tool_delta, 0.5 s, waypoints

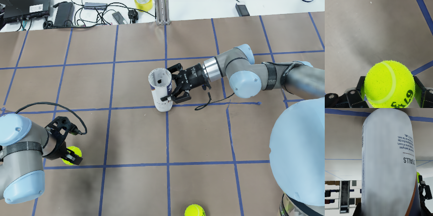R -50 669 368, -92 34 -18, 20 0 -98, 73. L -377 742 150, 1 100 0, 88 0 -48, 66. Camera 799, -6 91 41, 100 6 0

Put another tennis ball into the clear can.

R504502501500500501460 L680518392500500500460
